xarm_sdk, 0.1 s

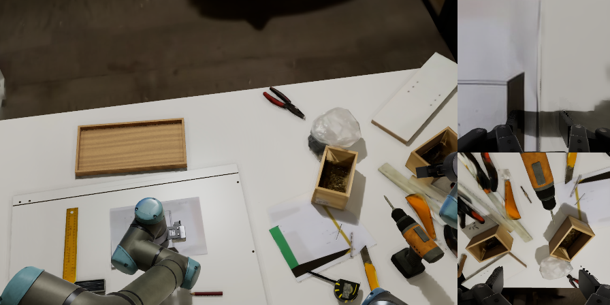R 376 -470 417, 49 -2 -87, 2 100 -1, 88. L 426 279 33, 0 0 -100, -100 0 0, 52. Camera -317 191 1654, 56 -9 -82, -17 -99 0
right.set_servo_cartesian([376.3, -469.7, 416.9, -179.5, 29.1, 179.2])
right.set_gripper_position(850)
left.set_servo_cartesian([425.8, 279.0, 33.5, -179.7, -0.1, -89.8])
left.set_gripper_position(506)

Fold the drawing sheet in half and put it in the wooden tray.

left.set_servo_cartesian([425.6, 279.1, 33.4, -179.7, -0.1, -89.8])
left.set_gripper_position(467)
